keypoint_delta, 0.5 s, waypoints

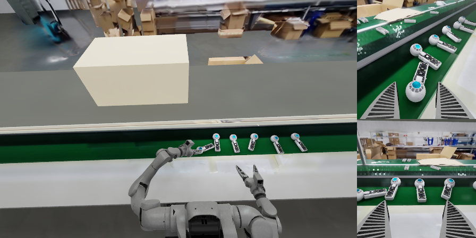R 464 1110 436, 0 37 93, 100 -1 1, 119. L 121 1148 617, 62 63 48, 64 -4 -77, 83. Camera 1270, -2 78 63, 100 3 0

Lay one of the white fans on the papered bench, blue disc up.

R520499499499500501499500501 L531506549496512466515504491
